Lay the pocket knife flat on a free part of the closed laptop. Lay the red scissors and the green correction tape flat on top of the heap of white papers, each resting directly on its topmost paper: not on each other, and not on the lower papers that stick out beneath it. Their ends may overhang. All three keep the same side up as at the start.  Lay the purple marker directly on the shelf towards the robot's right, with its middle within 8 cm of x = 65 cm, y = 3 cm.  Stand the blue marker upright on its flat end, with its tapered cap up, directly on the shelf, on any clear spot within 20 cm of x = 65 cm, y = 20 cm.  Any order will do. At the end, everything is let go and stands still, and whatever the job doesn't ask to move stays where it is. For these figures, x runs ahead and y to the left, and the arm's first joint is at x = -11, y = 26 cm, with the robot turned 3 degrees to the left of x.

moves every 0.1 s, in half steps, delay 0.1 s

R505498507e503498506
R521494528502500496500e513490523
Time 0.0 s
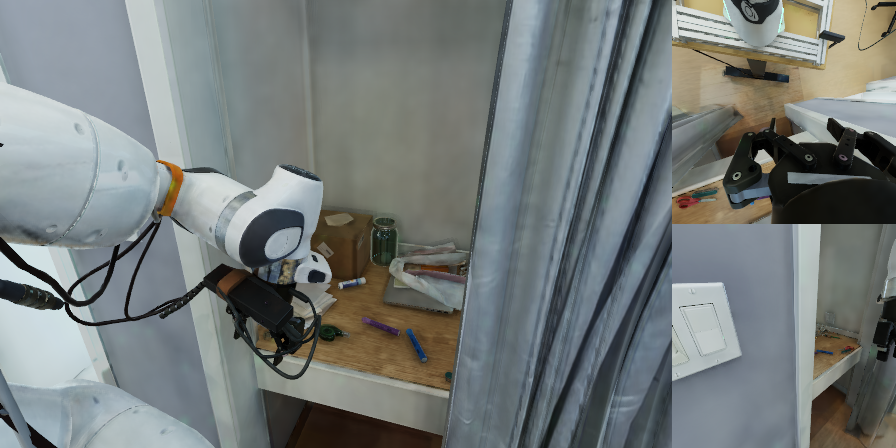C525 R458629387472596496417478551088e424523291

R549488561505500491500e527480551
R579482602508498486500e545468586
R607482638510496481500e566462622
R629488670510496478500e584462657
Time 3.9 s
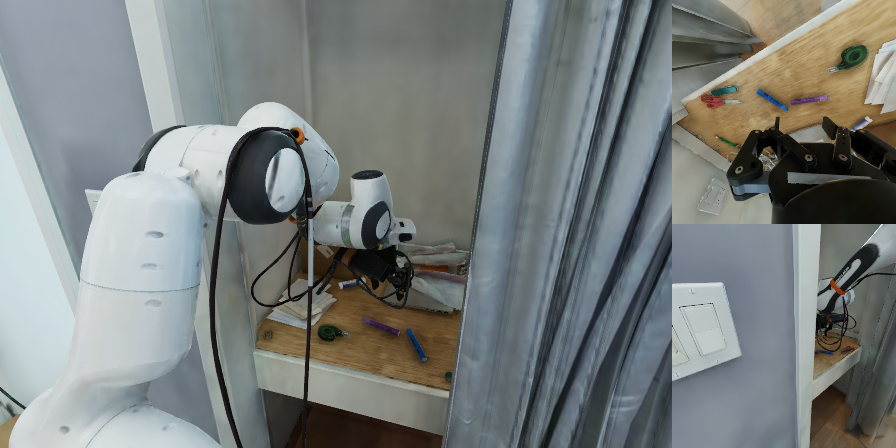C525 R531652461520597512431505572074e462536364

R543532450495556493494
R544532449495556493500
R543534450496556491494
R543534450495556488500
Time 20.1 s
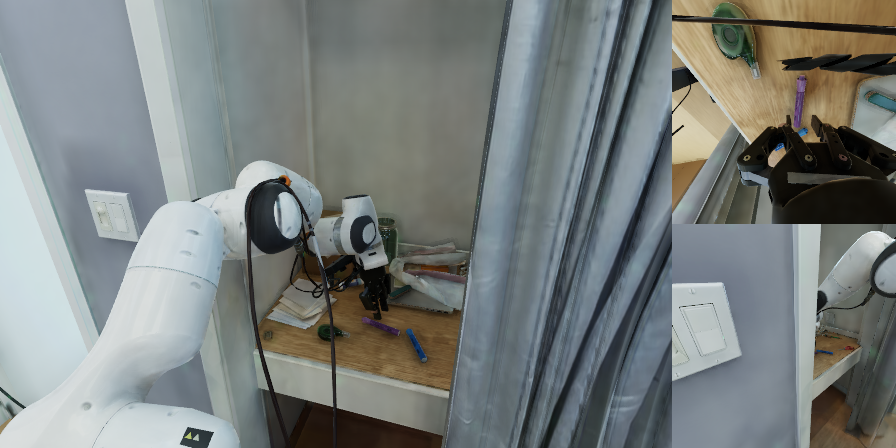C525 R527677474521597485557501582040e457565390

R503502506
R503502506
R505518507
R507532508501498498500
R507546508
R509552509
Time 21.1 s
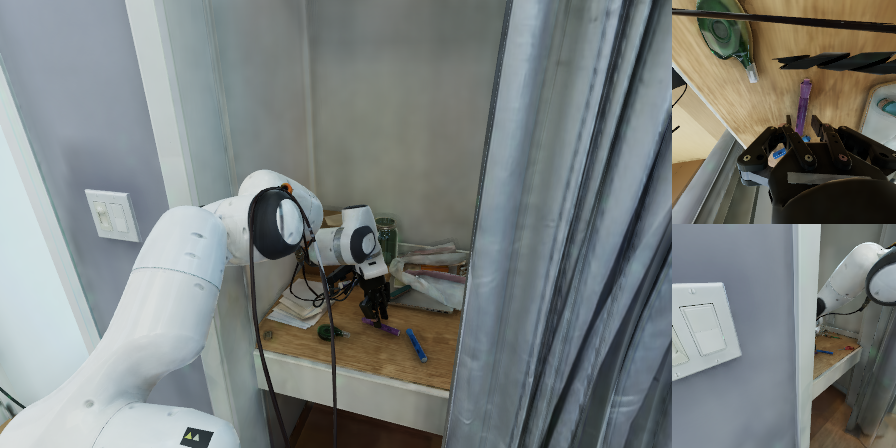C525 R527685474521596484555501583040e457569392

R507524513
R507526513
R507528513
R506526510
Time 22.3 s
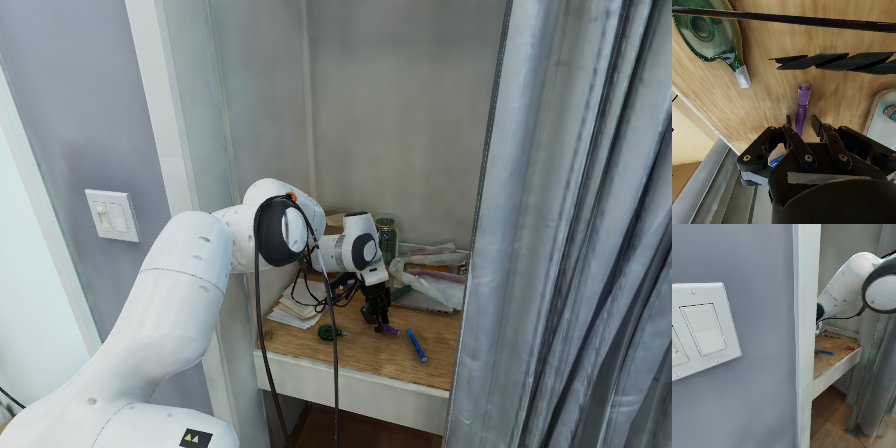C525 R528690475521597485555500583040e458572393

hold
hold
hold
hold
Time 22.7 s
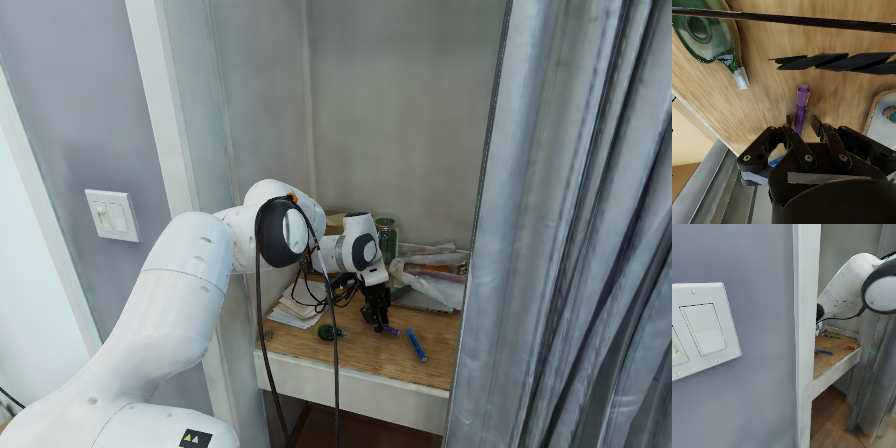C525 R528690476521597486555500583040e459573393

hold
hold
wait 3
R499498497498500499460
R499500497498500499460
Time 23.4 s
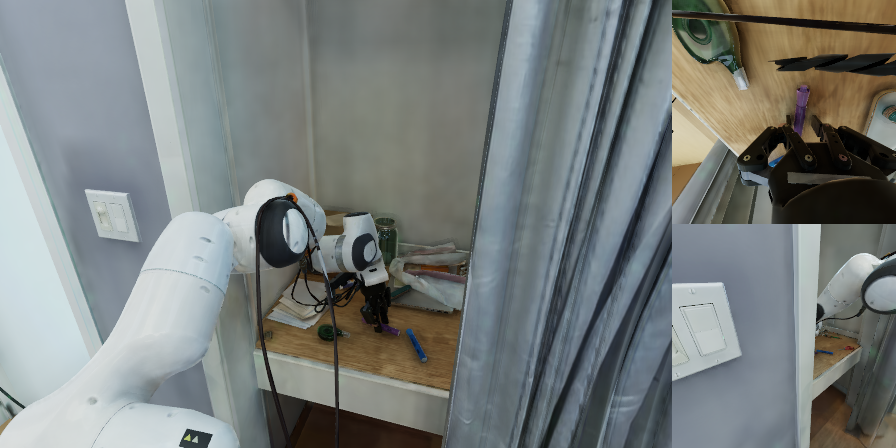C525 R528690476521597486556500583038e459573393

R499498497498500499464
R499498497498498499475
R499498497498498499483
R499498497498498499483
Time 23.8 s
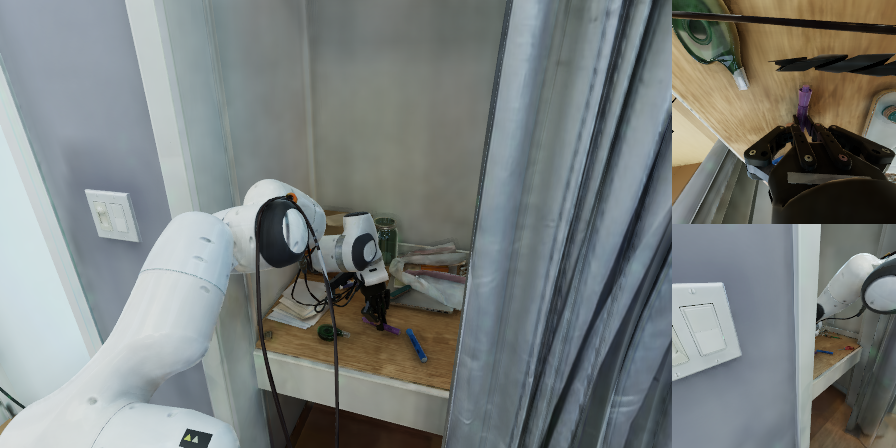C525 R528690476521597486556500583017e459573393

R499474497500500500483
R500448496
R527426480
R552410462
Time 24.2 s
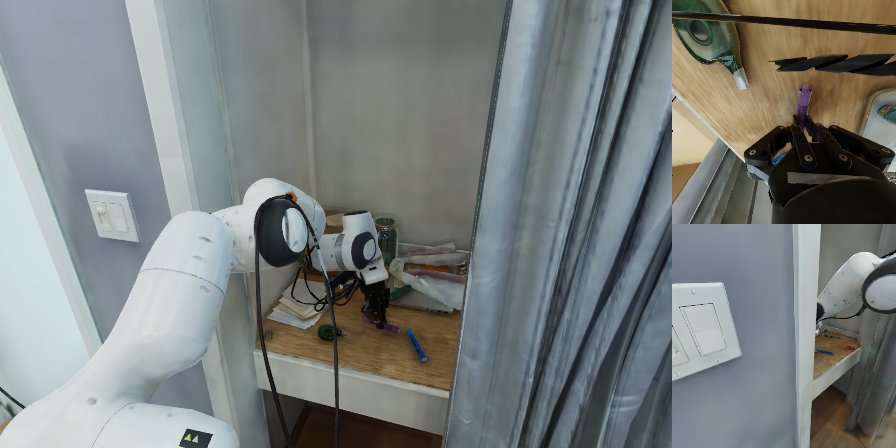C525 R529688477522597486555499583017e459572392

R572430446
R581456435
R581482430
R556494446
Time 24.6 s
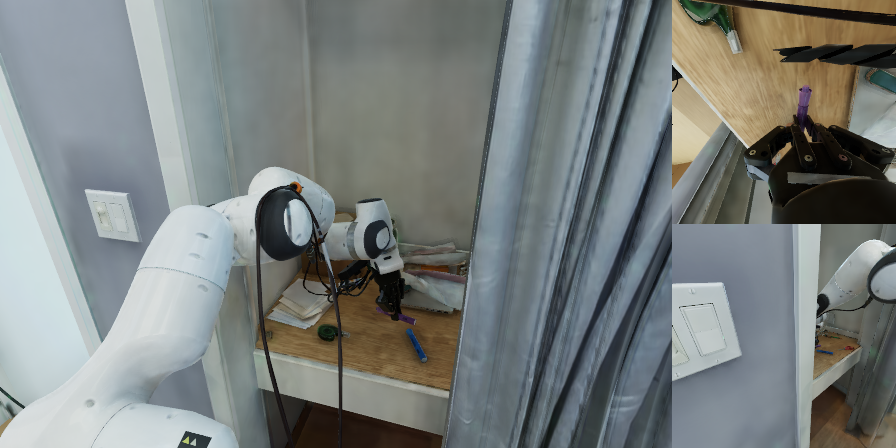C525 R540679472523596487557498582017e462567390

R553498452
R558496456
R569496453
R558496461
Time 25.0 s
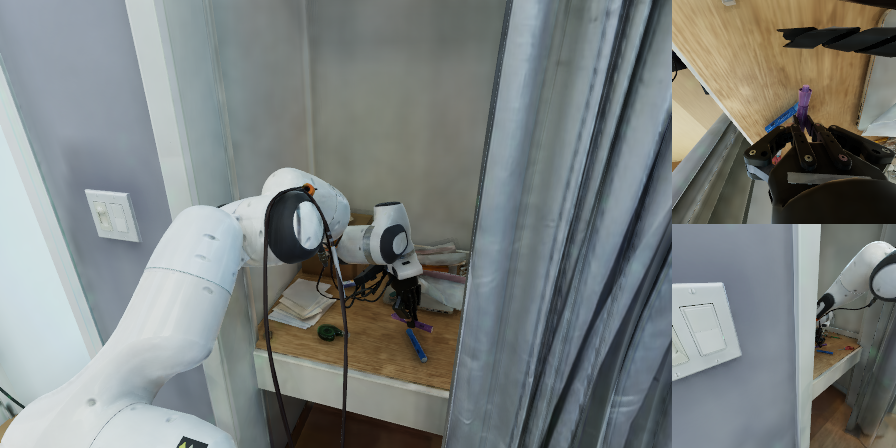C525 R549679464522596485557500582017e466567388

R564498462
R568500462
R576500460
R564502471
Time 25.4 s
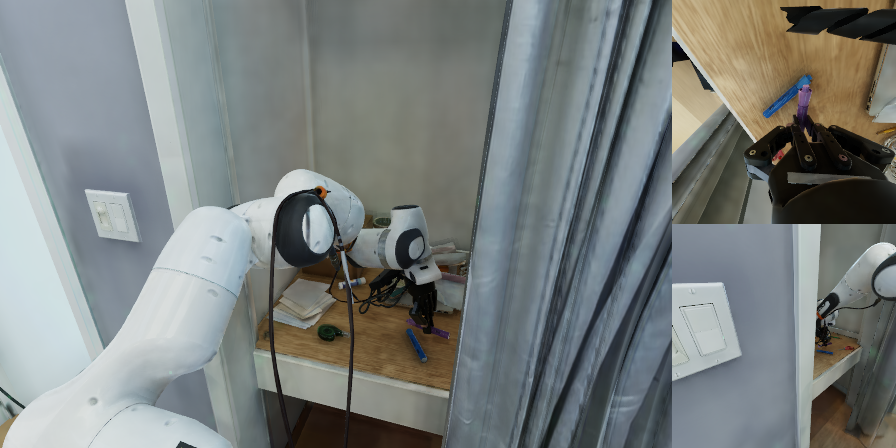C525 R559679457521596484557501582017e471567386

R570502472
R574504472503494499490
R584506471503494499490
R570508479
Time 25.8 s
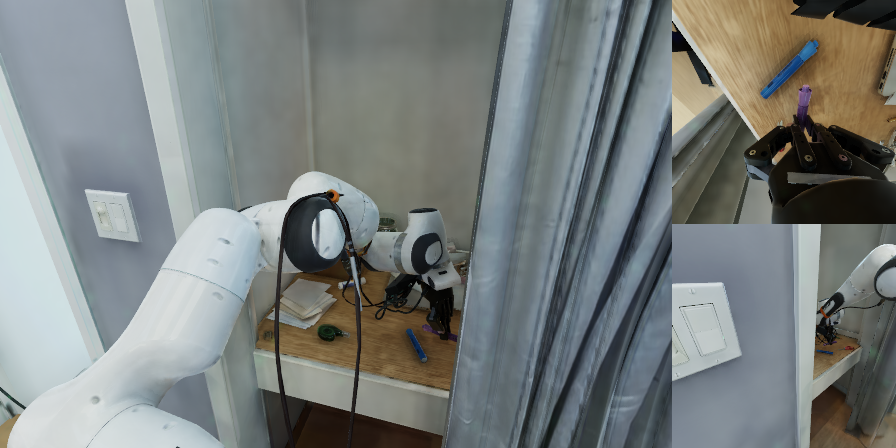C525 R568678451521596484557501582017e475568384

R574508476
R577508476
R585508473
R570508481
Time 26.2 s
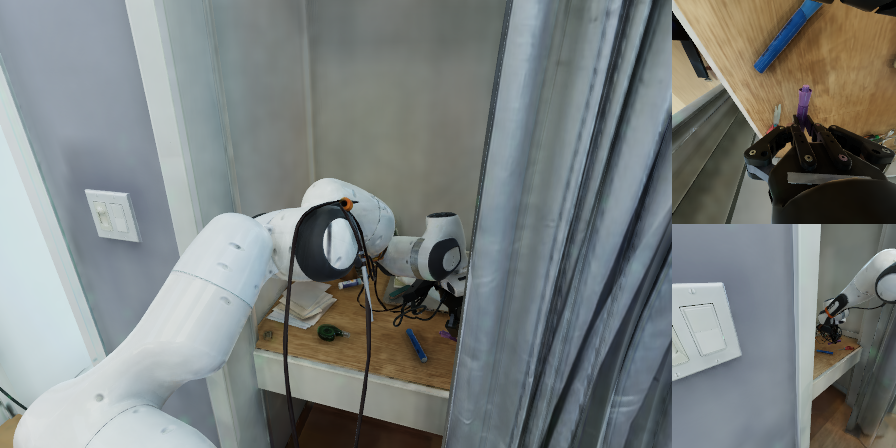C525 R579679445522596484557501582017e480571382

R570510479
R567512482
R560512485
R547524489
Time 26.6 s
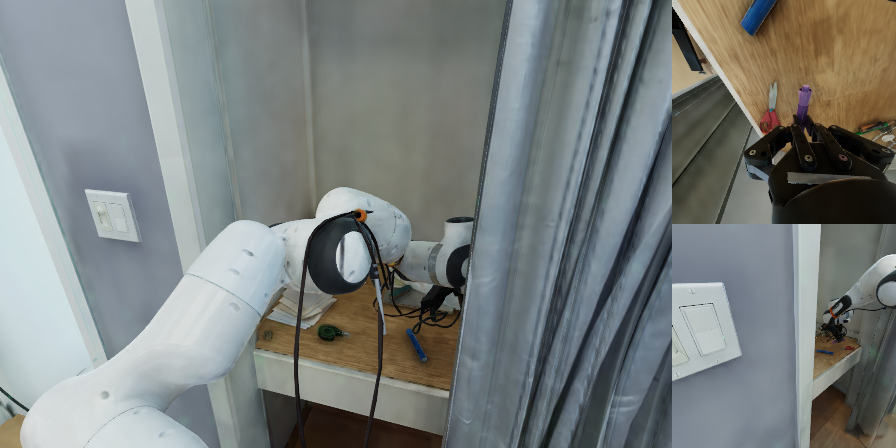C525 R589679439523596484556500583017e485575380

R531534497503496504490
R519538503502496505490
R511532508503496504490
R508528511504496505490
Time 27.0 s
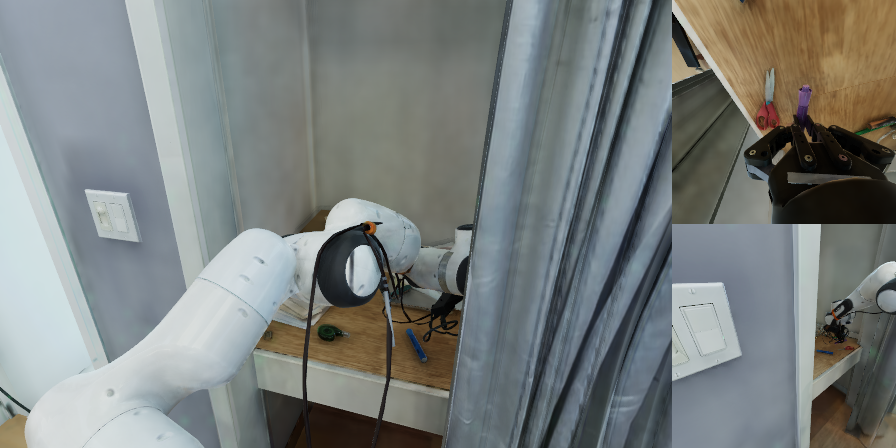C525 R594683437523596484556500583017e489579379

R508524511504498505490
R508522511504498505490
R506522510504498505490
R506524510504498505490
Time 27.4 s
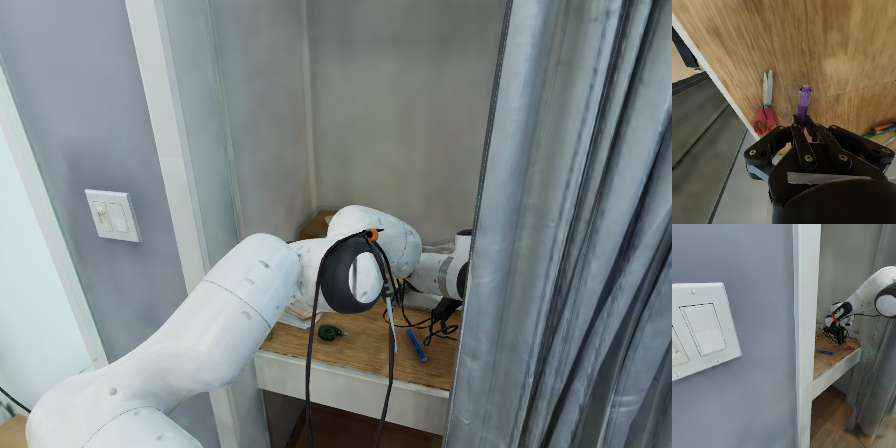C525 R594686437523596484556500583017e490582379

R504522509504498505490
R505516507
R505512507
R504506509
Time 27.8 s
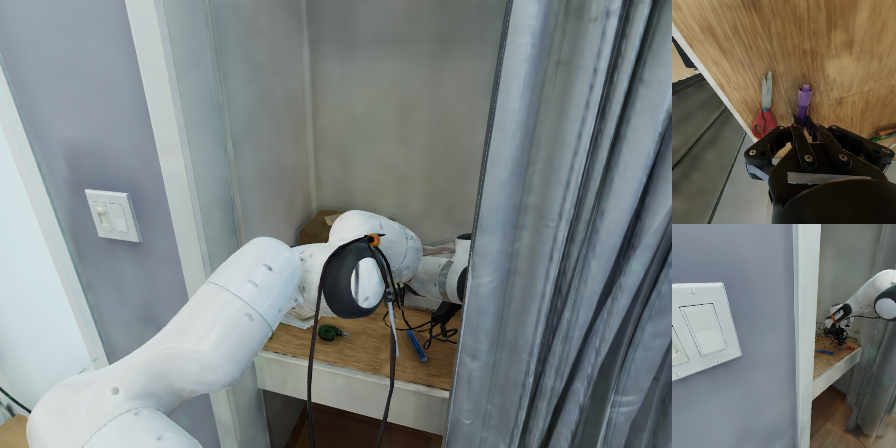C525 R594689437523596484556501583017e490584379

R504504509
R504504509
R504504509
R503504506
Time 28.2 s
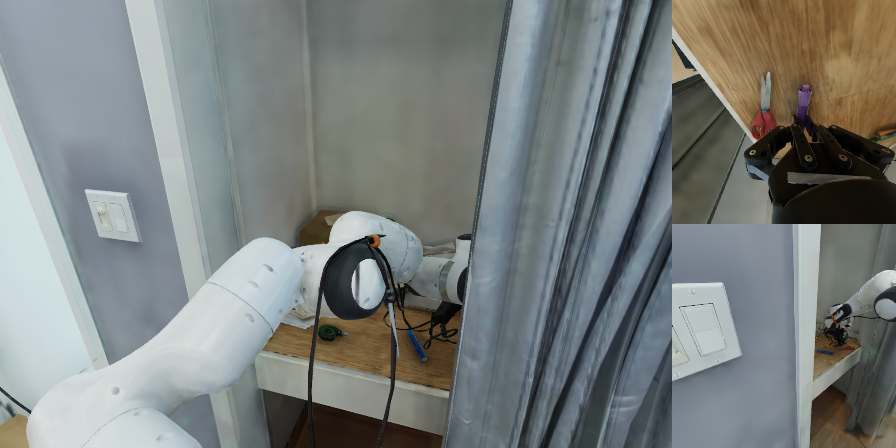C525 R595689437522596485556500583017e490585379

R503504504
hold
hold
hold
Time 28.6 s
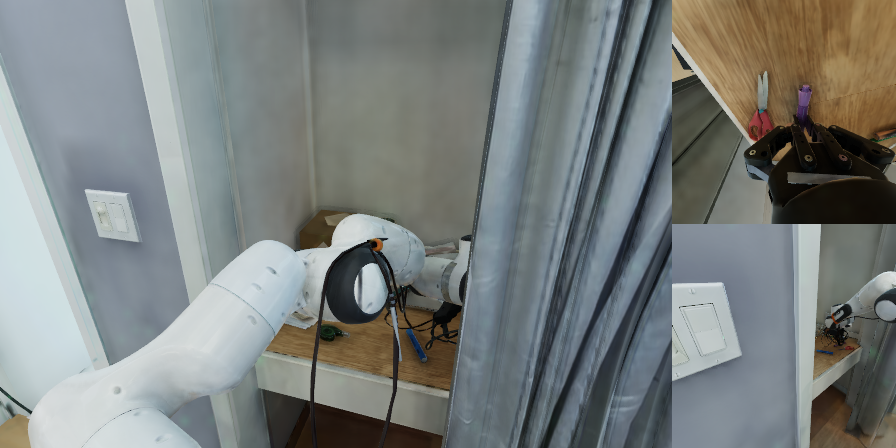C525 R595690438522597486556500583017e491586379

hold
hold
hold
hold
R499498497498500499518
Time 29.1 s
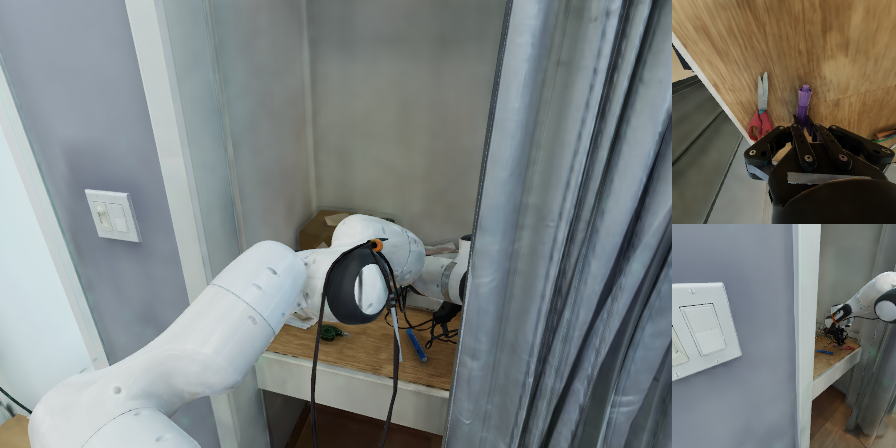C525 R595690438521597486555500583017e491586379

R499498497498500499518
R499496497498500499518
R499496497498500499509
R499474497
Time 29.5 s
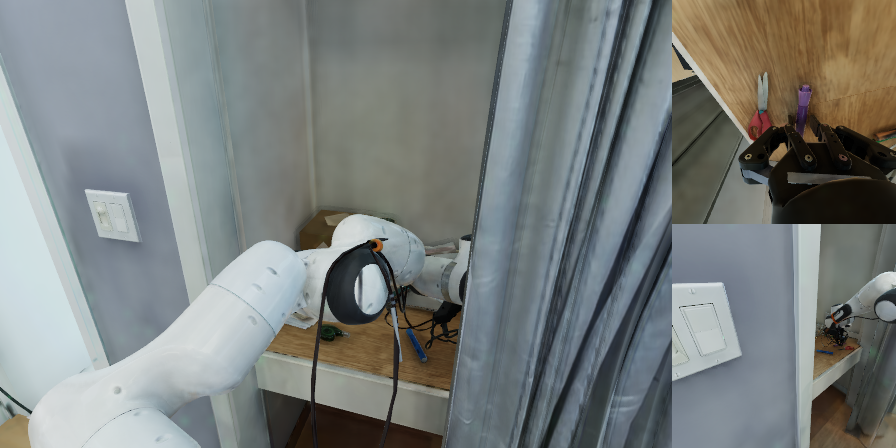C525 R595690438521597486555500583035e491586379

R499452497
R497430485496506498500
R497414469495512497500
R493428455489524494514
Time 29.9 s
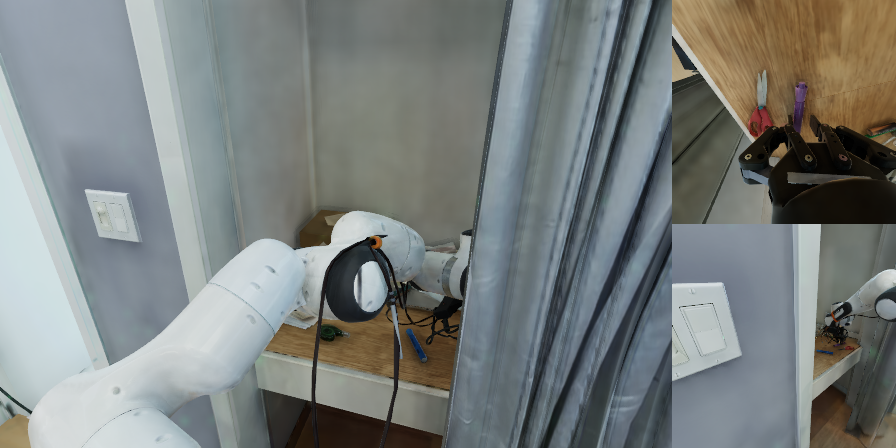C525 R596685439522597486556499583035e491584379

R486450447485538494514
R481474438482546490520
R482490433480548487511
R485496431479548484519
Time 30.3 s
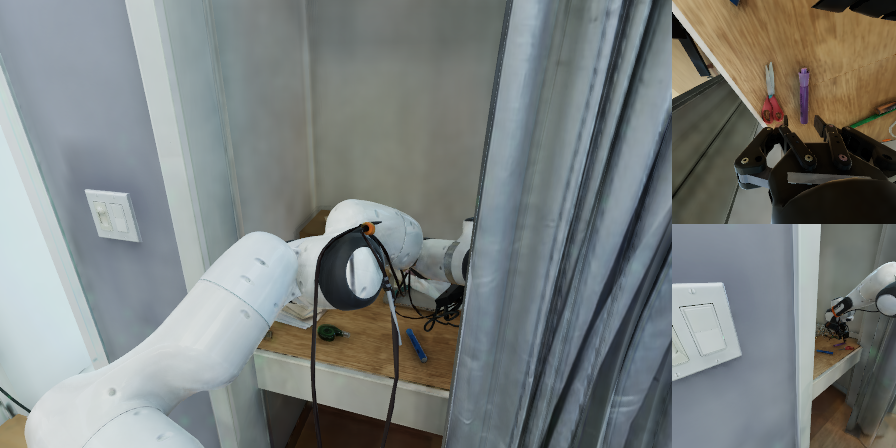C525 R595678433520595478569503573053e489580379

R491496432480544482511
R496496444484534484509
R499498452484530484510
R499496456485526485508
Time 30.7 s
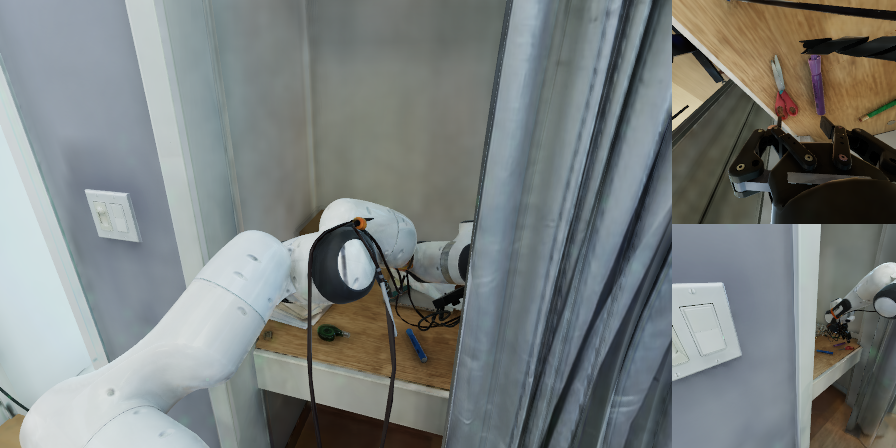C525 R593678426519592467582504558069e487580381

R501496460487524486508
R501496464487520486500
R504494468489518487500
R503494470489516487504
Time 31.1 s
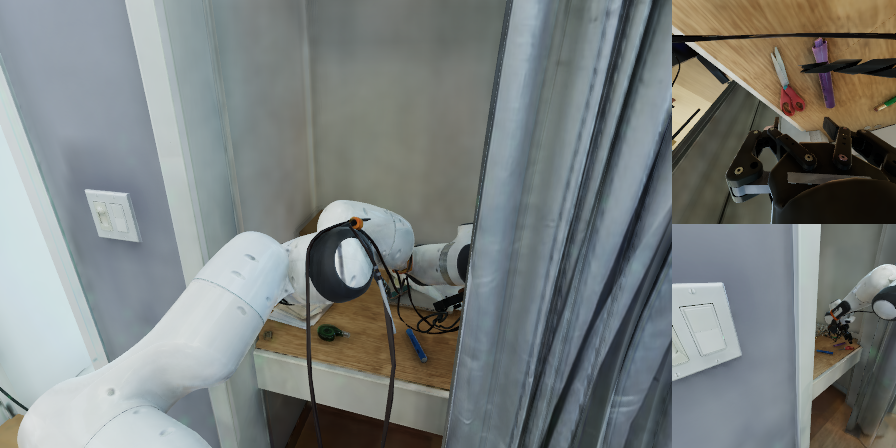C525 R593679422518590461587503549077e486581382

R503494470490516485500
R504494472489516487500
R503494477492512489500
R503494481493508492500
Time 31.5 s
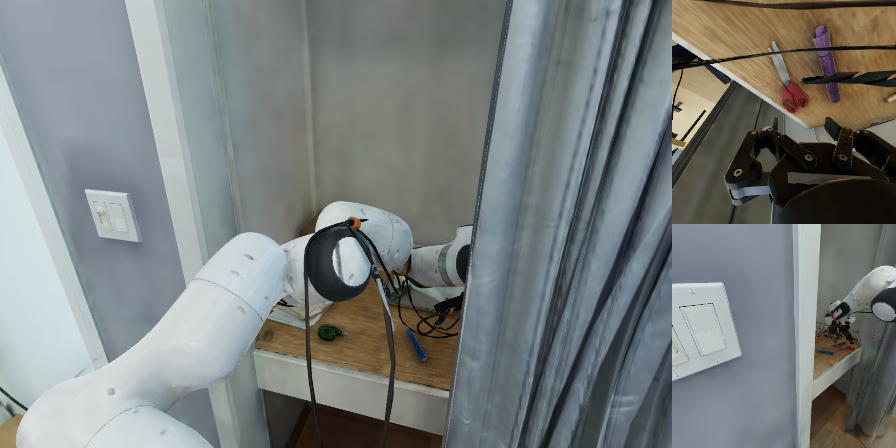C525 R592679419518589457590502543081e486582382

R506492485493504492500
R505492487495504493500
R505492487495504493500
R501496489496502495500
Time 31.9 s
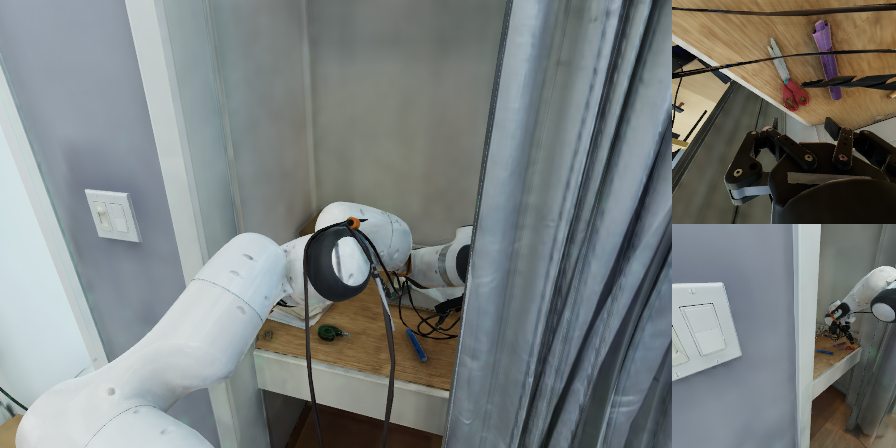C525 R593678418519588456591501541081e486582382

R500498491
R498500495
hold
hold
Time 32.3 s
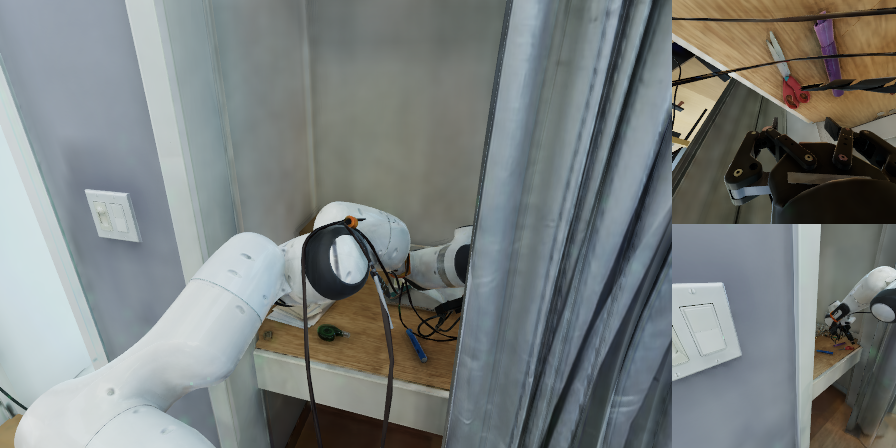C525 R593678417520586454592500540081e485582383

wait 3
R501514503
R501528503
R500542504
R502548505
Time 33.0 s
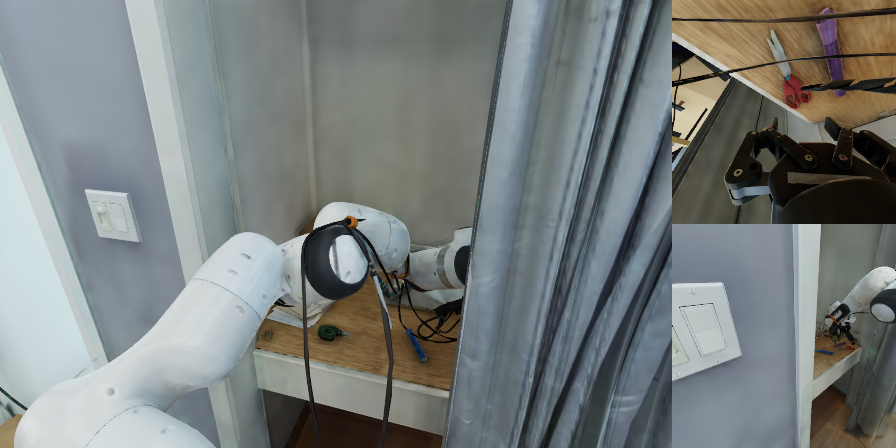C525 R593679416520586453592501540081e485582383

R501550507
R501544510
R502534513
R502528513
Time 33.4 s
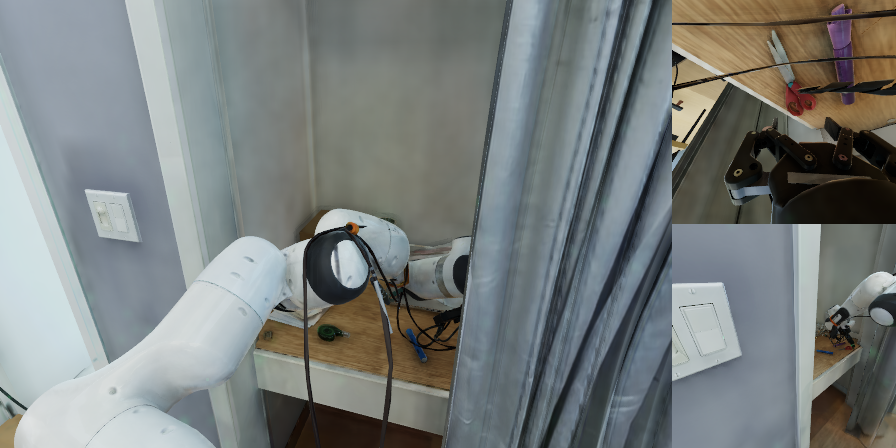C525 R592685415520586453591501540081e485585383

R504526514
R503528515
R505532516
R505528516507502499500
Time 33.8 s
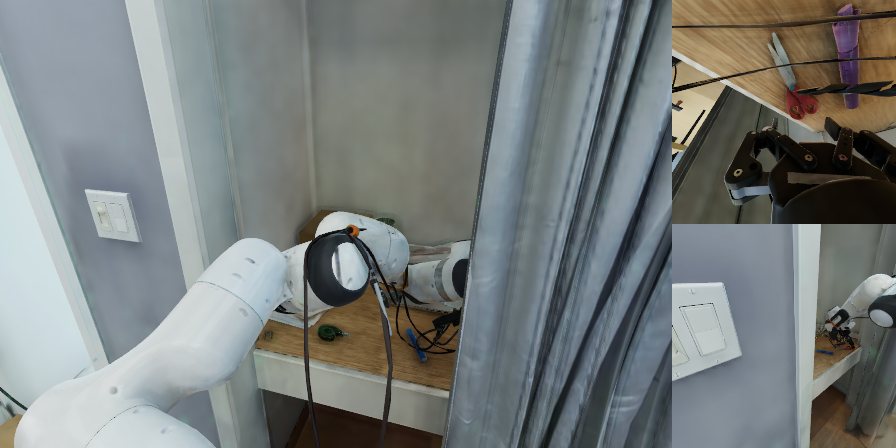C525 R592687415520585452591501541081e485586384

R506522515507502499500
R506518515506502501500
R506514515
R506514515
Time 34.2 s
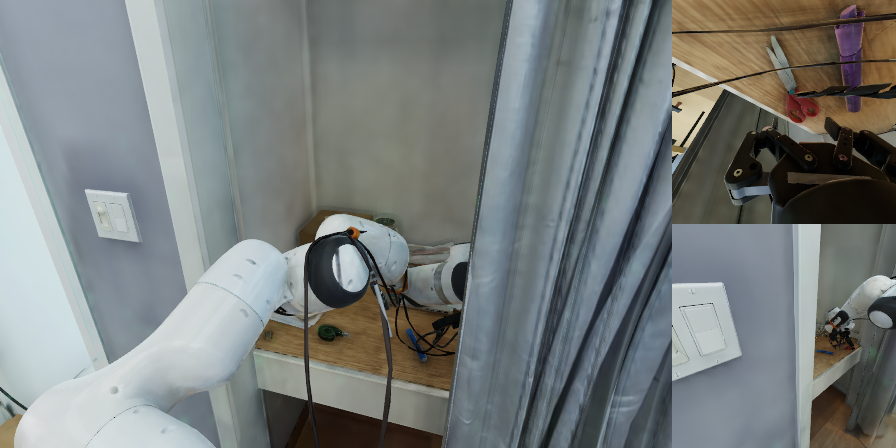C525 R592688415521585452592500540081e485587384

R506514515
R504512514
R504510509
R502506505
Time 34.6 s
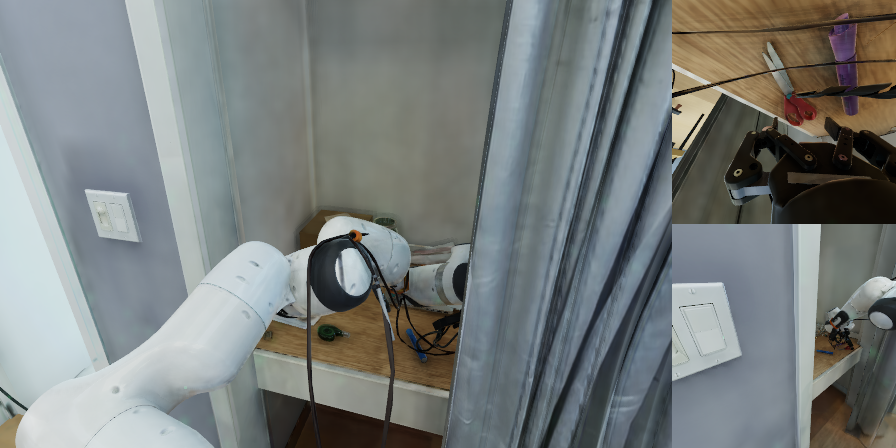C525 R593689417520586454592500540081e486588383

hold
hold
R496496500
R495496497
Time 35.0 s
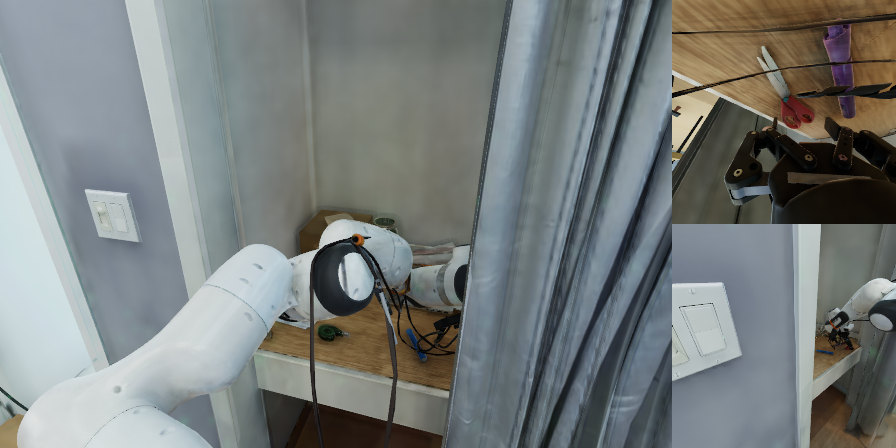C525 R593690417520587455592499540081e487589383

R496496498
R497498496
R497498496
hold
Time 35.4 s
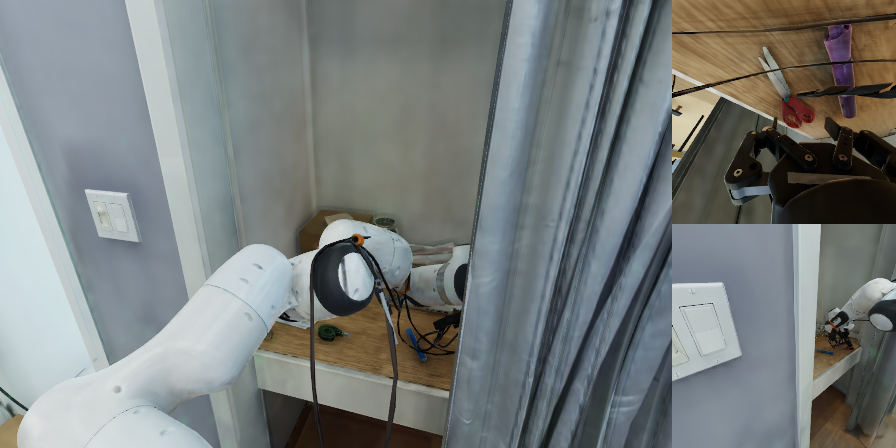C525 R593690417520587455592500540081e487589383

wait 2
R499498497500498500460
R499500497500498500460
R499498497500498500460
R499498497500498500460
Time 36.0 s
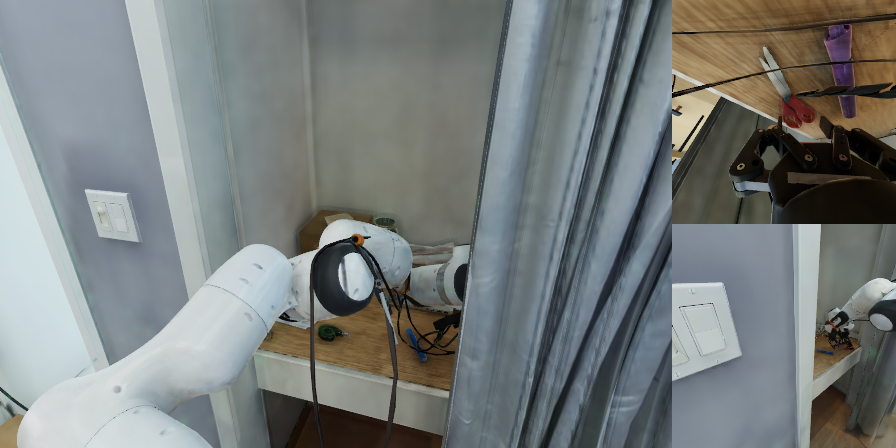C525 R593690417520587455592500540062e487589383

R498498499500498500460
R498496499500498500460
R498472499500498500460
R498446499500500500460
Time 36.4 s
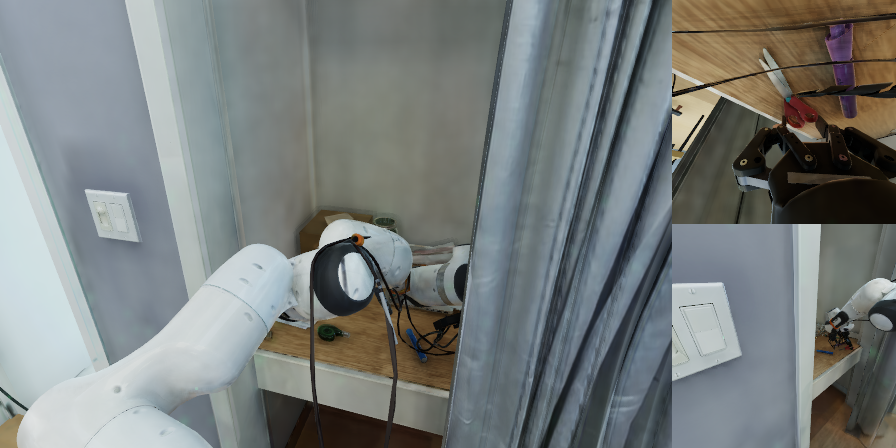C525 R593690417520587454592500540054e487589383

R494408503
R488376505
R474392511498490508490
R462420516497480514490
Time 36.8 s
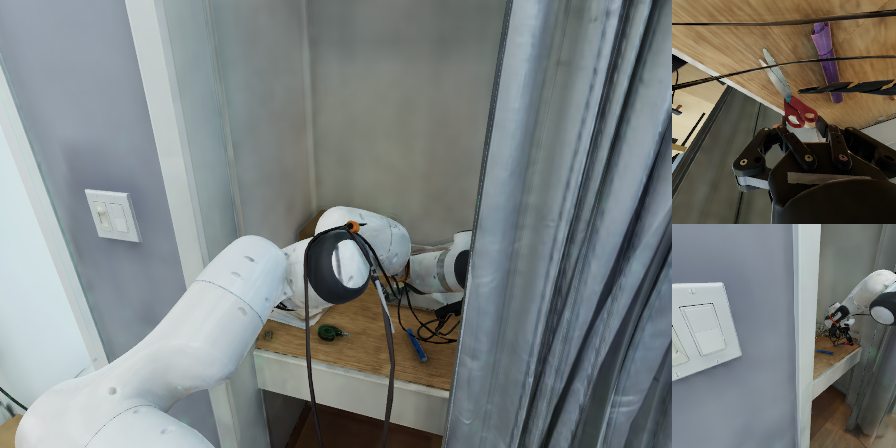C525 R593679419520587456591499541054e485583383

R453458520496470520490
R448484524496464525490
R443496530495460529490
R440496536497458530490
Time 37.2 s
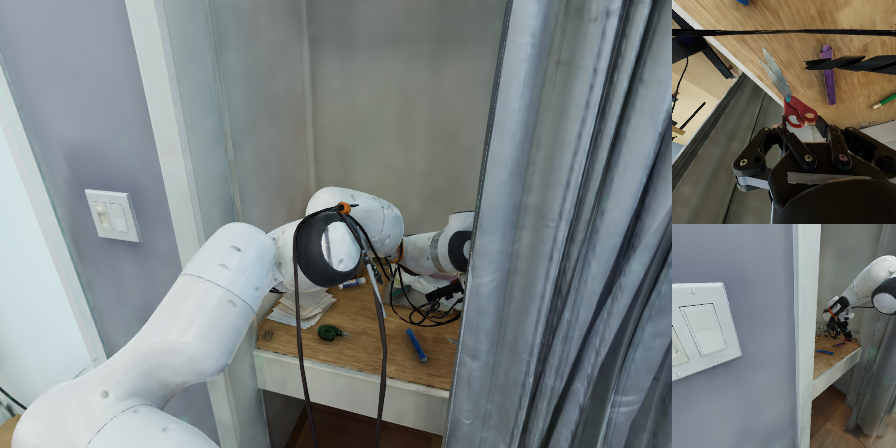C525 R587672423518589459584508554054e482575383

R439492537498456529490
R440488540501456528490
R440486540501456528490
R441486538501456528490
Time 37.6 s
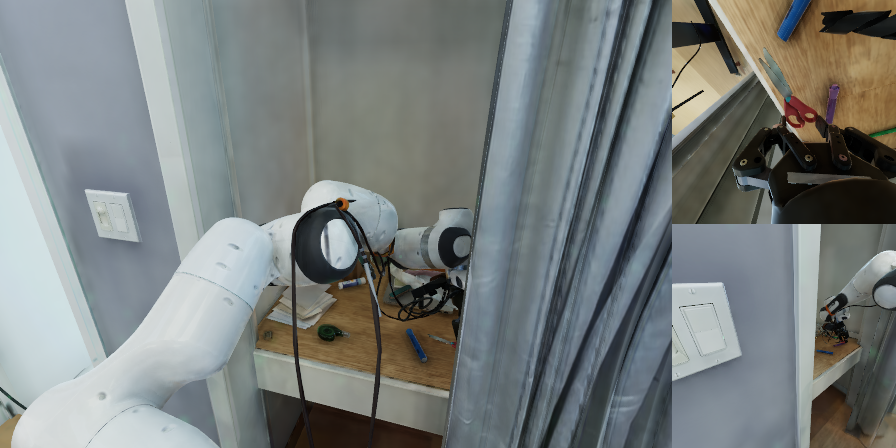C525 R578673430513592463567519571054e480573383

R442486537502456526490
R442488537502456526490
R444488536502454526490
R446488537503454524490
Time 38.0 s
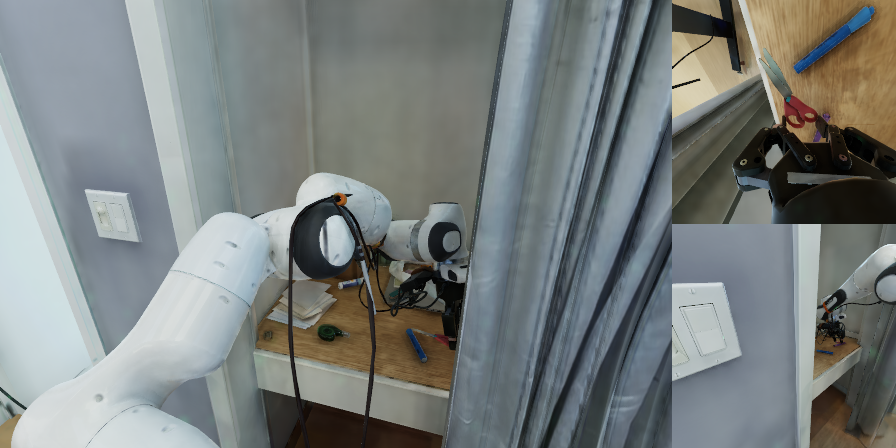C525 R568673438509594468546525585054e479570383

R447488535503454524490
R450488534504454522490
R450488534504454522490
R450488534505454521490
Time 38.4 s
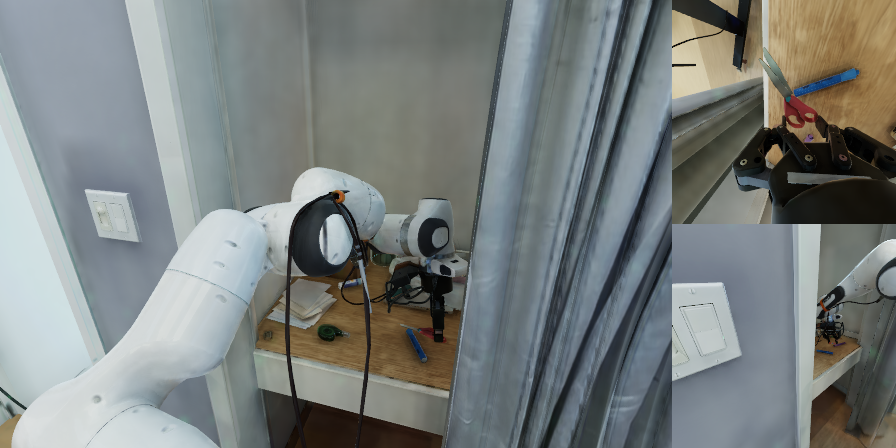C525 R559673446504596472520526594054e477568383

R451488535506454522490
R452488533506454522490
R454488534507456520490
R454488534507456520490
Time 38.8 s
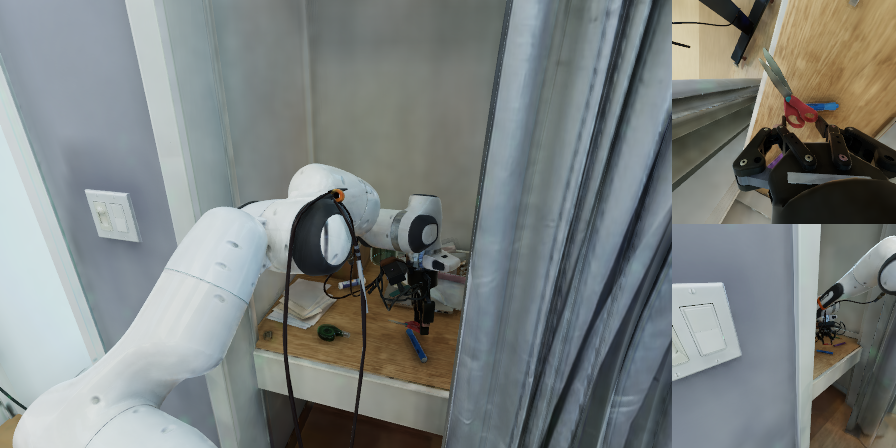C525 R549673453500597477493523597054e476566382

R454488534508456518490
R453490536510454519490
R454490534511454517490
R456490535511454517490
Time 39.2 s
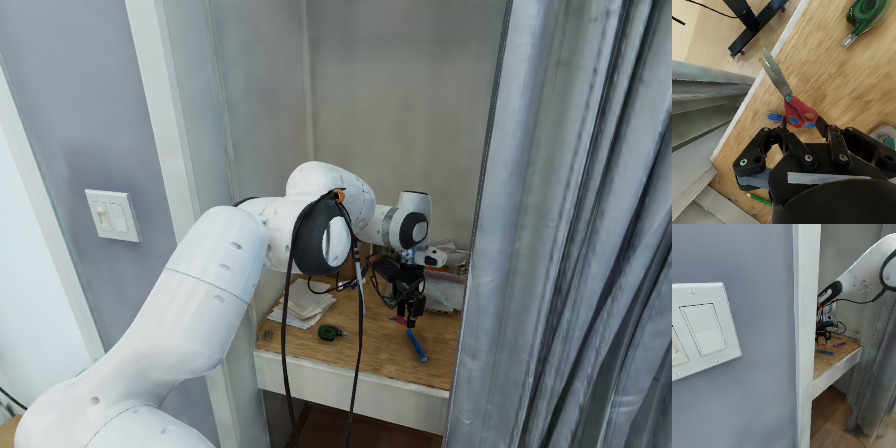C525 R540672460495598481467516593054e476566382

R457490538512456516490
R458492541515456515490
R459492542515456515490
R461492543517456514490
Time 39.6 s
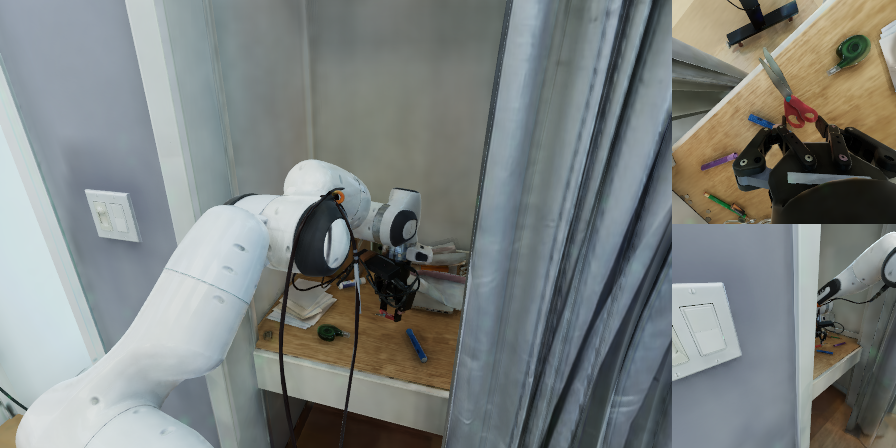C525 R531672466490598485443507582054e475565383

R463492544517456514490
R464492546518456512490
R464494546520456513490
R464494549520456513490
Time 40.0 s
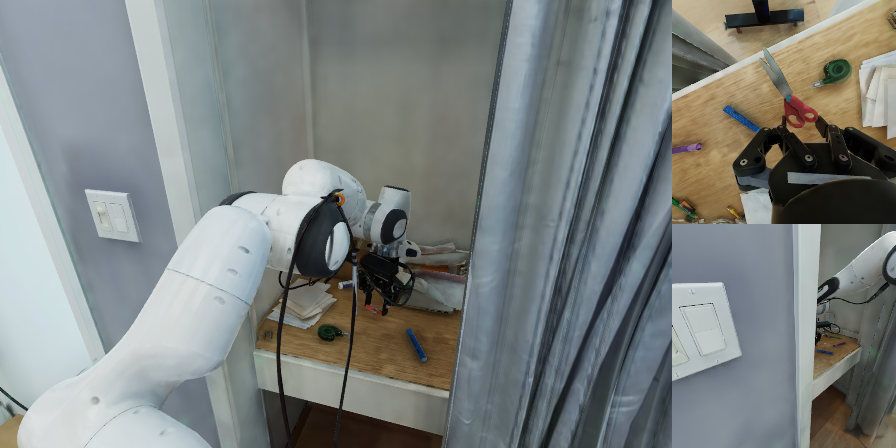C525 R522672473486598489424496565054e475565383

R464494549521456511490
R466496550521458511490
R465498552522458510490
R467500553522458510490
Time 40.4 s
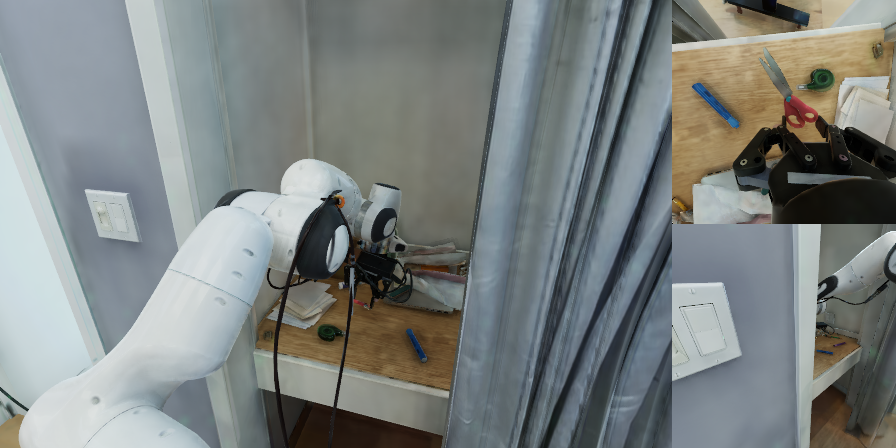C525 R512671480481598494411486543054e474565383

R468502555524458511490
R468506555524458511490
R471508557525458509490
R472508560525460509490
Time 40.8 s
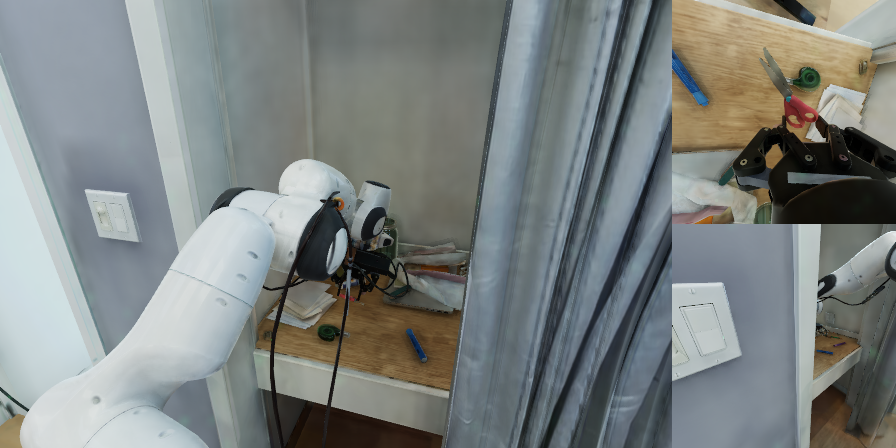C525 R503670486477597498404478518054e474565384

R473506563527460508490
R475506564527460508490
R476506565527460508490
R475504566528460506490
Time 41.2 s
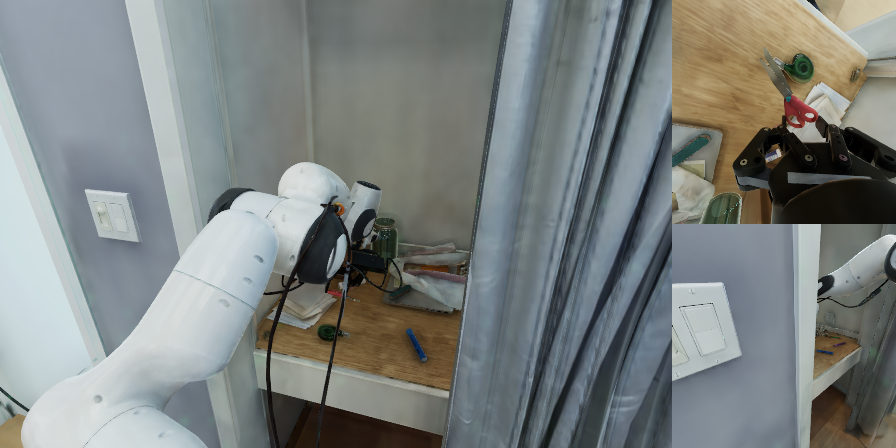C525 R493670493473596503404473491054e473567384

R477506567528460506490
R477506567529460505490
R479506568529462505490
R479506568530462503490
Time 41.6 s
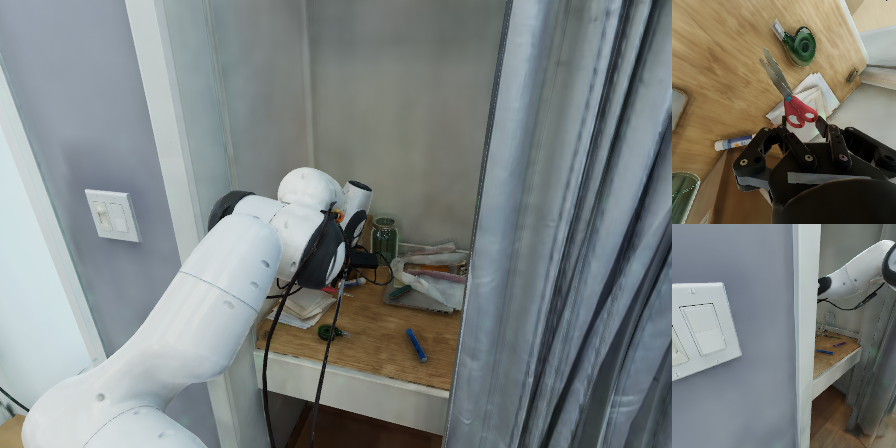C525 R484670500468594508411472465054e473570386

R481506569530462503490
R481506569531462501490
R483508568531462501490
R483508568532462499490
